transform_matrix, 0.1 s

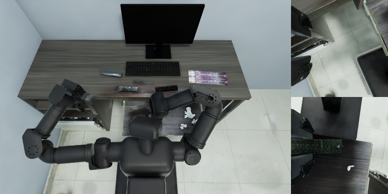R 201 -6 51, -3 21 -98, 99 14 0, 36. L 320 408 173, 0 0 -100, -91 42 0, 44. Camera -148 3 1159, 48 0 -88, 0 -100 0
right matrix: -0.140 0.990 -0.028 0.201 0.968 0.143 0.205 -0.006 0.207 0.001 -0.978 0.051; gripper: 0.036
left matrix: -0.423 -0.906 -0.003 0.320 -0.906 0.423 -0.001 0.408 0.003 0.002 -1.000 0.173; gripper: 0.044

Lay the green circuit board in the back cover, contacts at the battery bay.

right matrix: -0.142 0.989 -0.028 0.212 0.968 0.145 0.206 -0.013 0.208 0.002 -0.978 0.058; gripper: 0.021
left matrix: -0.423 -0.906 -0.004 0.320 -0.906 0.423 -0.001 0.408 0.003 0.003 -1.000 0.173; gripper: 0.045
